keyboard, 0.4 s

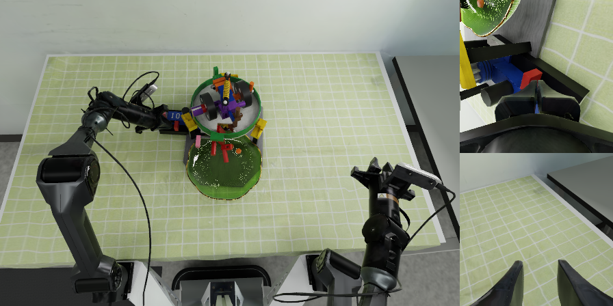R 406 638 257, 37 43 83, 91 2 -41, 26. L -180 800 459, 62 76 18, -73 65 -22, 0. Camera 868, 3 91 41, 100 -3 0

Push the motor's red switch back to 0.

L> a24 r54 s9 z30
